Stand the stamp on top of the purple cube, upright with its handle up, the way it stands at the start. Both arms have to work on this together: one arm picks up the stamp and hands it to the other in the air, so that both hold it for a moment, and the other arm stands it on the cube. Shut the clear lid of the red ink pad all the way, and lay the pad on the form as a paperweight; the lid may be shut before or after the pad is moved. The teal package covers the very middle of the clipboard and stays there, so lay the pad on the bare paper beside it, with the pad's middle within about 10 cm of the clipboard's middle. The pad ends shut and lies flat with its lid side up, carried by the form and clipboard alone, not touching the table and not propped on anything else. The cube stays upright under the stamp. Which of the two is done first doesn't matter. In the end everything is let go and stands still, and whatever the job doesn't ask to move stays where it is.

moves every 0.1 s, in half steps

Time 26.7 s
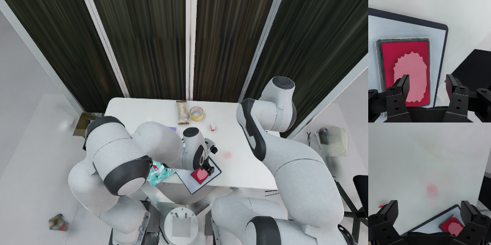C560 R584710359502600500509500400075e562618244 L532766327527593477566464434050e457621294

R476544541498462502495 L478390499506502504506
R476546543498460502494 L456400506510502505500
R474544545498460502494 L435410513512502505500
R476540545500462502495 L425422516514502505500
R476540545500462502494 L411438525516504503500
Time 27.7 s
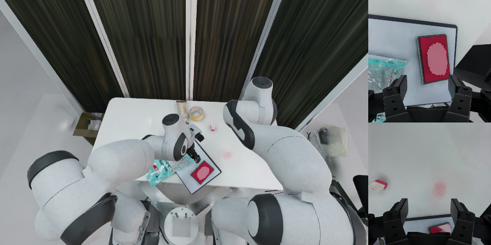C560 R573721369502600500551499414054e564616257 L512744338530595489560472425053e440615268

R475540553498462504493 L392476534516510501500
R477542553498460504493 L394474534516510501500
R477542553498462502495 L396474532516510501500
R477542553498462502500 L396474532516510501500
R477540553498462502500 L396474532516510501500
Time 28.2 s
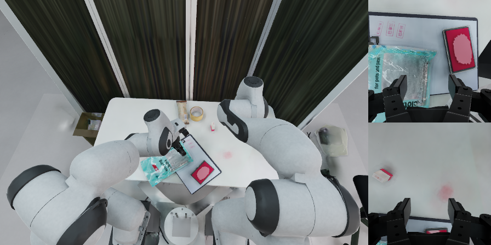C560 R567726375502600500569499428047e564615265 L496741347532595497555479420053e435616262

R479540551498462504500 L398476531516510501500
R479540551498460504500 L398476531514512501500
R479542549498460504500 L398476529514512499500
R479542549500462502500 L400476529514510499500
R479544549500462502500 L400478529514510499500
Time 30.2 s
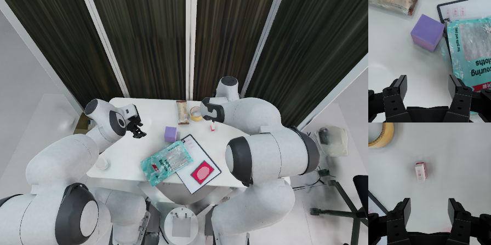C560 R551747394501600500600499499047e557619295 L447731371539590518540501408053e429617257

R488532533500478502500 L492500500
R488530533500480502500 L492500502
R488530533500480502500 L496502502
R488532531500480502500
R488532531500482502500
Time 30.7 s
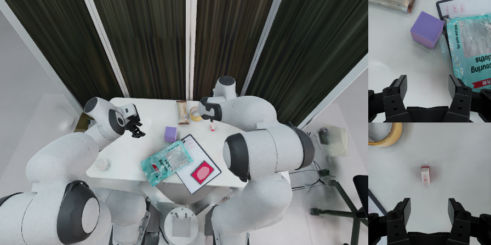C560 R549749396501600500600499509047e556620298 L446731371539591517539500408053e429616258

R492528528500486502500
R497524524500490502500
R499520522500492502500
R499518520502494502500
R499516520502494502500
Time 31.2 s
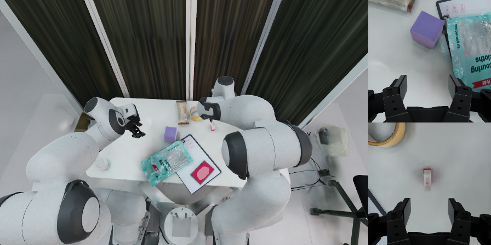C560 R548750397501600500599499512047e556621300 L446732371539591516539500408053e429616258

R499516518
R501516516
R501514512
R504508508
R504502504
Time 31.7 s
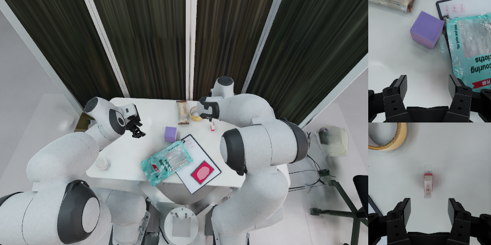C560 R548753399500600500599500514047e555622303 L446732371538591516539500408053e429616258

R504496500
R504494498
R504494496
R502496496
R502496494
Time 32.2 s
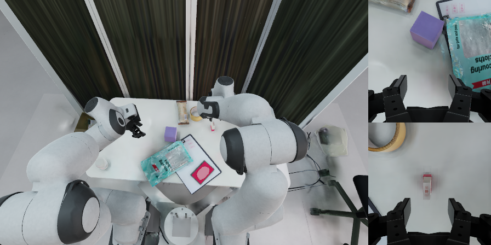C560 R548753400500600500599500514047e555623303 L446732371538591516539500408053e429616258

R500496494
R500496494
R500496494
R500496494
R500496494
R500496494
R500496494
R500496494
R498496494
R498498494
R498500494
R500500496
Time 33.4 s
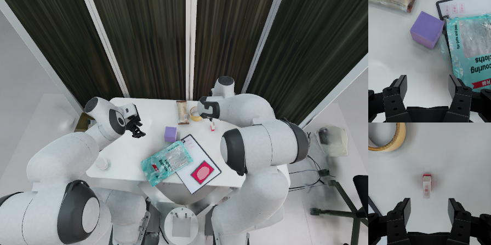C560 R548752399500600501599500514048e555622302 L446732371538591516539500408053e429616258

hold
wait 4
R496526506
R491546510
R489558513
R489568517
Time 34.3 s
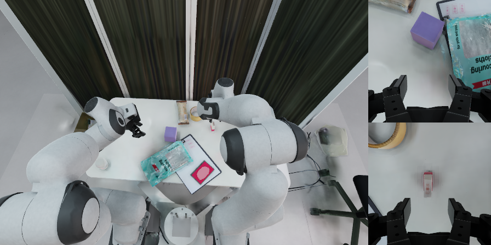C560 R548754398500600500599500514048e555623303 L446731371539591517539500408053e429616258

R493570520
R495566520
R497558520
R497548520
R497542520
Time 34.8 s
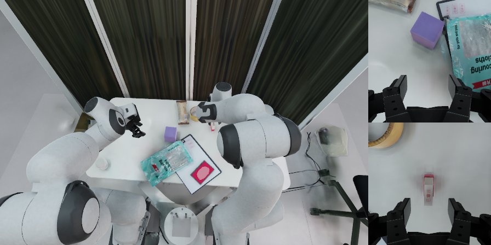C560 R547762398500600500599500514048e554625308 L446731371539591517539500408053e429616258

R495538522
R495538522
R495540520
R497538520
R497534520
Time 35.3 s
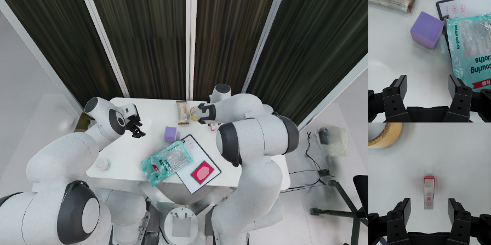C560 R547765398500600500599500514048e553626310 L446731371539591517539500408053e429616258

R497528520
R497524520
R495522522
R497522520
R497516518
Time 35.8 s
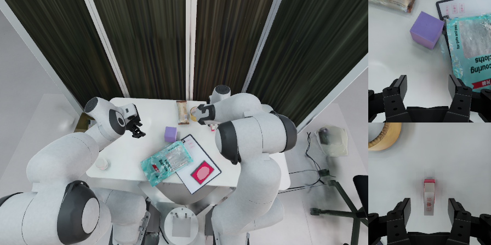C560 R547768399500600500599500514048e553628312 L447731371539591516539500408053e429616258

R499510514
R500502508
R500496504
R500494498
R500494496
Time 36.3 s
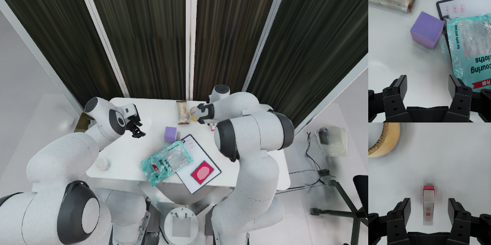C560 R547769401500600501599500514048e553629314 L446731371538591517539500408053e429616258

R500496494
R500496494
R500496494
R500496494
R500496494
R500496494
R500496494
R500496494
R500496494
R500496494
R500496494
R500496494
R500496494
R500496494
R500498496
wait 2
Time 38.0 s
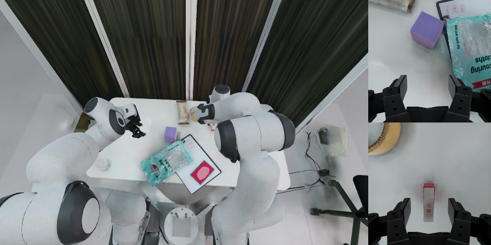C560 R547768401500600500599500514048e553629313 L446731371538591517539500408053e429616258

hold
hold
R500500502500500500460
R500500502500500500460
R500500502500500500460
R500500502500500500470
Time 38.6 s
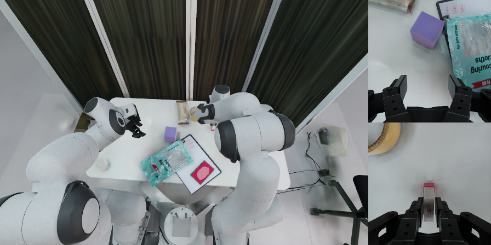C560 R547768401500600500599500514014e553628313 L446731371538591517539500408053e429616258

R500500502500500500484
R500502502500500500487
R500502502500500500487
R500502502500500500487
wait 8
R500472502500508500490 L514502503502500492500
R500442502500516500490 L530506508507500484500
R500424502500522500490 L538508510507500480500
R498402502500528498490 L545512512509502476500
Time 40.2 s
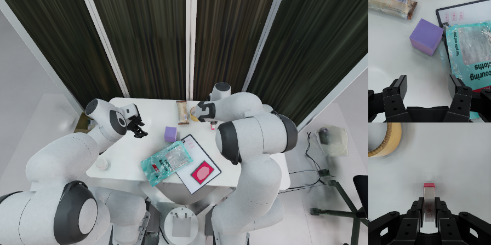C560 R546765401500600500599500511013e553627311 L449731371542589518540500408053e428617258

R498392498500532498490 L545514514511502477500
R500400496500530496490 L539516516509502478500
R490410493500536496490 L543520518511502477500
R480420491500544494490 L549524523511502473500
R471440488500552494490 L553528527512502471505
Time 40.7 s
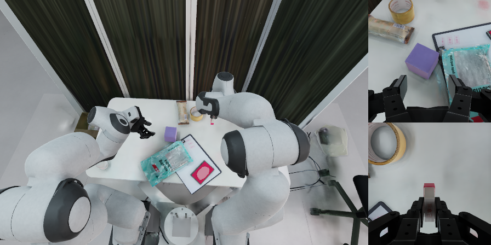C560 R544747400497600499600503491013e555622301 L459731372556579524540500408053e424617260

R467454488500554492490 L555532529511502473505
R463470486500556492490 L554532533511500473505
R463480486500556492490 L554530537513500473500
R461486484500556492490 L556526541513500473500
R459488482500556492490 L556522545515502473500
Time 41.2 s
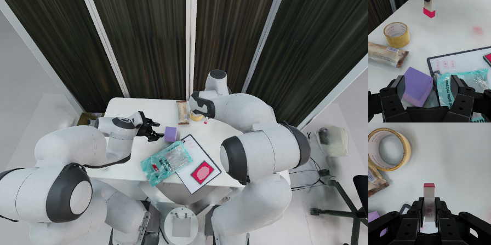C560 R534742398497600499589502454013e554620297 L472735373571563530540499408058e424616271

R459488480500556492490 L555522549515502473500
R457488480500556492490 L555522551516500471500
R457488478500556492490 L555524553518500471500
R457488478502556492490 L555526553517500473500
R457490478502556492490 L555528553517498473500
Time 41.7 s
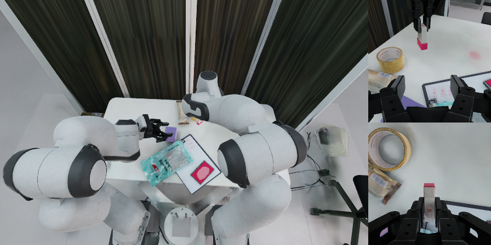C560 R524741396497600499568501427013e552620296 L484737375583545533538497408058e430616283

R457490478502556492490 L555530555519498473500
R457492478502554492490 L555530555519498473500
R457492478502554492490 L555532555519496473500
R473492483502540492490 L557536561517496483500
R491492487502524492490 L563540565512496493500
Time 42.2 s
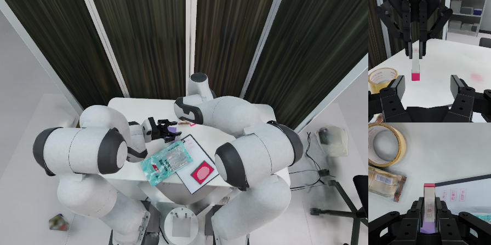C560 R515741393497600498543500410013e550620295 L495739378589527536538496408058e439618297

R504492492502512492490 L568540568510498499500
R512492495502508492490 L574536568510498501500
R512492497502506492490 L571534566510498501500
R512492497502506492490 L561534561510496503500
R510492497502504494490 L543532554510496503500
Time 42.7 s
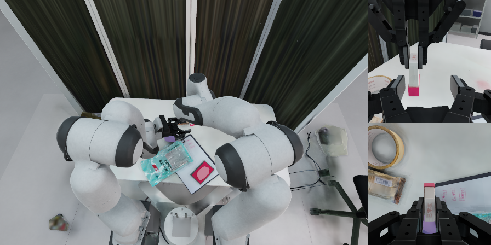C560 R515741393500600499540499408013e550620295 L507742384590526535537496407058e448622304

R506494496 L533532552510496503500
R502498496 L527530550510494503500
R500502494 L525528547510494503500
R500504496 L526526543508494502500
L520524539508496502500
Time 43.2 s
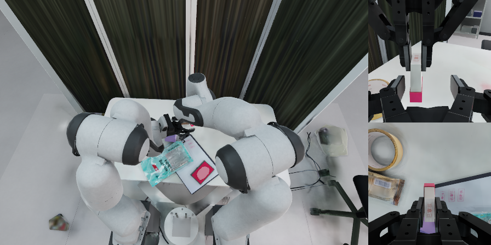C560 R516740392501600499539499408013e550620294 L512744387590526535537496407058e451624307

L518524539508496502500
L516524541508494502500
L518524543508494502500
L520524541508494502500
L516524539508494504500
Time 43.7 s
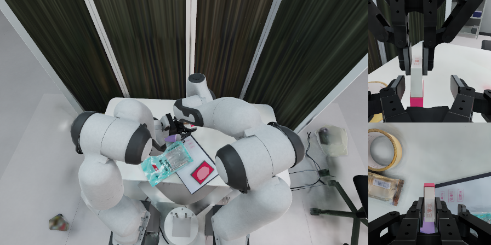C560 R516740392501600499539499408013e550620294 L515745388590526535537496407058e453625309

L512522537508494504500
L508520534508494502500
L504520534508494502500
L504520534508494502500
L504520528506496502500
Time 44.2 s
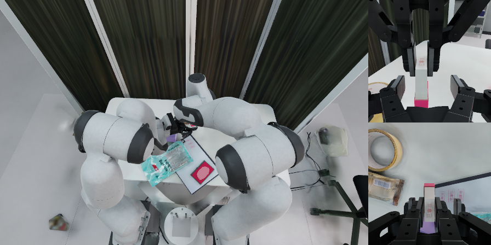C560 R516740392501600499539499408013e550620294 L516746391589526537539498408058e454626310

L505516518
L503508510
hold
L498494498
L498490496
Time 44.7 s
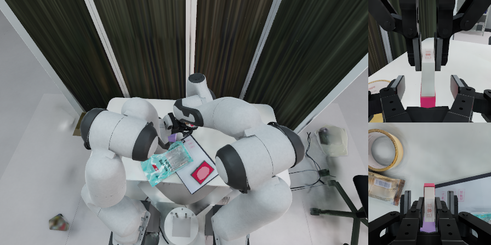C560 R516740392501600500539499408013e550620294 L517749393589527538539500408058e457628312

L498490496
L498490496
L498490496
L496492496
L496492496
L496492496
L496494496
L496494496
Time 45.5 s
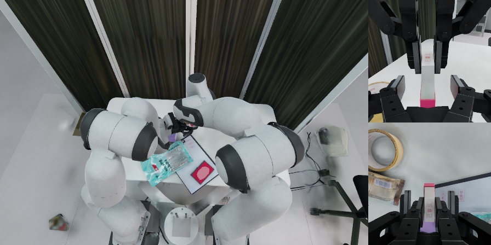C560 R516740392501600500539499408013e550620294 L517748393589526538539500408058e456627312

L494496496
L496498496
L496500498
hold
hold
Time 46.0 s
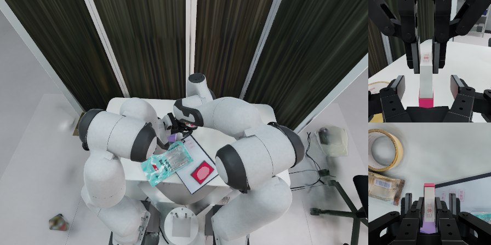C560 R516740392501600500539499408013e550620294 L516747392589526538539500408058e456627312

hold
hold
L500502502500500500460
L500502502500500500460
L500502502500500500460
L500502502500500500460
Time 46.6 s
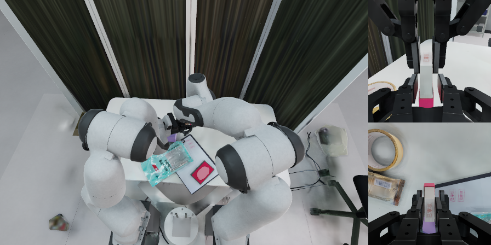C560 R516740392501600499539499408013e550620294 L516747392589526538540500408022e456627312

L500502502500500500473
L502502500500502500482
L502502500500502500484
L502502500500502500484
L502502500500502500484
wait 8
R500500500500500502534
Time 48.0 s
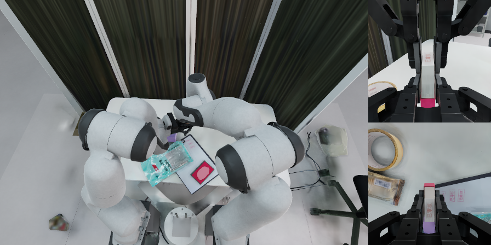C560 R516740392501600499539499408013e550620294 L516747392589526538540500408017e456627312

R500500500500500500534
R500500500500500500534
R500500498500502500522
R500500498500502500511 L498504502
L498504502
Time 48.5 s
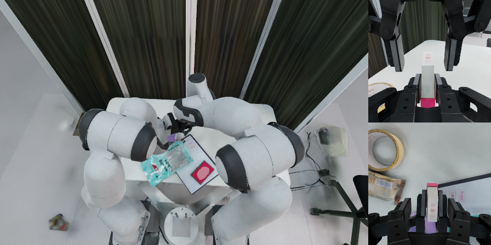C560 R516740392501600500540500408046e550619294 L516747392589526537538500408017e456627312

L498502502
L500502504
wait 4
R500470498
R500440498
R500432498
R519416487498508500500
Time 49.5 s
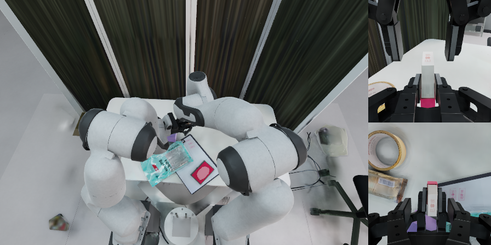C560 R516736393500600501539501408046e551619292 L516748392589526537538500408017e456627312

R535412476498516500500
R556422467498526500500 L470498494
R568434460498532498500 L441498489
R564452457498530498500 L429498484
R569460450496532498500 L413496473
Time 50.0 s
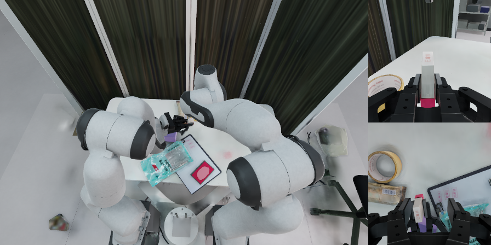C560 R524725390499600501525501403046e556616284 L511749393588527539540500409017e454627313

R571464446496534498500 L408490463
R567466450498530498500 L420484462
R571462448498530498500 L418480458504504496490
R571460448498532498500 L420478456504504496490
R567462450498530498500 L426476456506504496490
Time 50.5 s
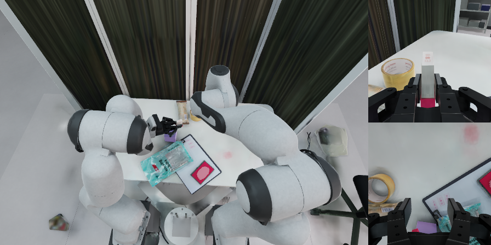C560 R536720384499600500503500400046e561615274 L494751391588529539541499409017e449627314

R546470458498520498500 L436482458506504494490
R528480467498510498500 L448488459506504494490
R513488477 L460494462504506496490
R507492482 L474496467504506496490
R507492484 L486502471504506496490
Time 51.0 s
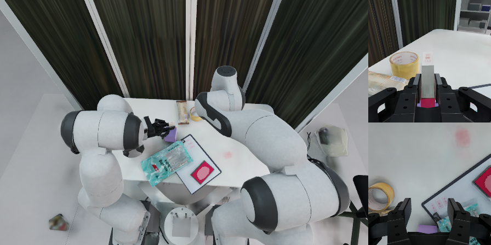C560 R540718381499600500497500400046e562615270 L484752389587528540541499409017e445627315

R507490486 L495506474504506496490
R505490486 L499514474504506496490
R503490490 L499516476502506498490
R500494494 L499518478502506498490
R498498496 L499516482504504498490
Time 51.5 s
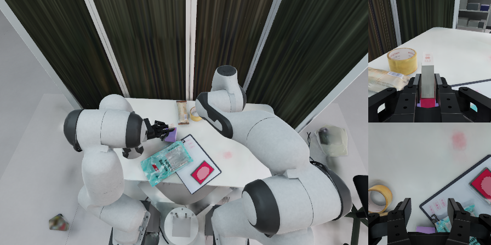C560 R541717379500600499497499400046e563615268 L484755387588528539541499409017e446628317

L499512486504504496490
L501506490504504496490
L500500492504504496490
L502496494506502496490
L502494494506502496490
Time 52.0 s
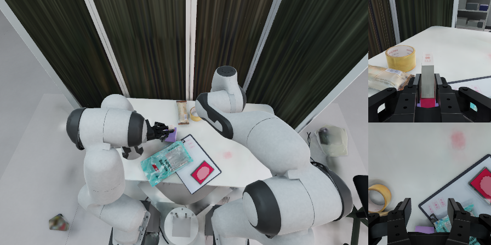C560 R541717379500600499497499400046e563615268 L483757386588528538540498409017e446629319

L502494494506502496490
L500498494
L498500494
L498500494
L498500496
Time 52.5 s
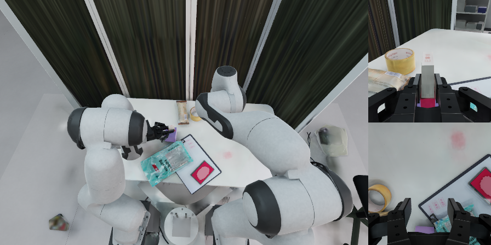C560 R541717379500600499497499400046e563615268 L484756386589526538539500408017e447630320

L500498496
L500498498
L500498498
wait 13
L500502498
L500508498
L500514498
L500518500
L500524502
L500528502
